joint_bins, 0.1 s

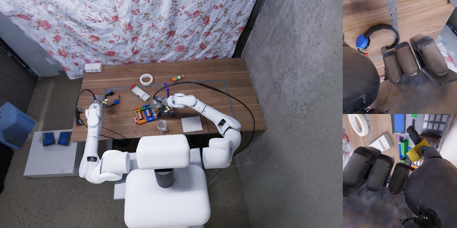R joints -18 -38 -54 -108 -61 31 37, 489 58 121, 33 -6 -94, -49 -86 -12, 20, tips -43 -140 235, -43 -171 239, -20 -140 138, -1 -142 133, 16 -149 128. L joints 60 40 -5 -101 55 10 -38, 564 438 87, 0 0 -100, 81 59 0, 75, tips -95 120 213, -97 211 218, -43 152 124, -25 150 119, -8 162 112. Camera -192 -21 1305, 47 -1 -88, -6 -100 -1

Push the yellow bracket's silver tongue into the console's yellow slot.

124 124 132 125 128 121 131 0 128 128 128 128 128 128 128 128 128 128 128 128 128 128 128 128 128 128 128 128 128 128 210 128 128 128 128 128 128 128 128 128 128 128 128 128 128 128
